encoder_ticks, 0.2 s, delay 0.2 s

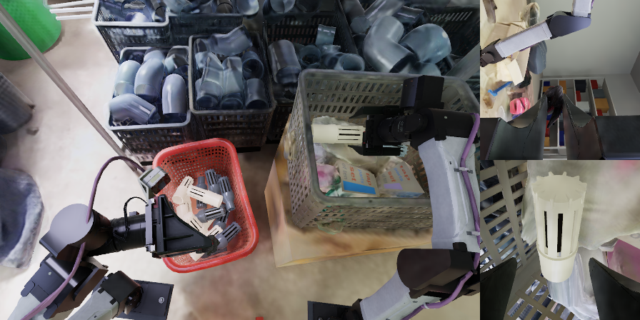R joints 0 111 119 -66 -4 84, 472 -267 526, 52 6 -85, -85 -10 -52, 75. L joints -27 37 44 -8 47 -87, 121 85 636, 29 -96 -1, -3 -2 100, 16. Camera 55 25 1082, 46 3 -89, 11 -99 2
2045,3309,3400,1292,2005,3003,75,1746,2467,2548,1955,2580,1058,16

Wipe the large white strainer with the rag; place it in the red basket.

2038,3334,3418,1283,2001,2997,76,1761,2464,2541,1968,2615,1019,0
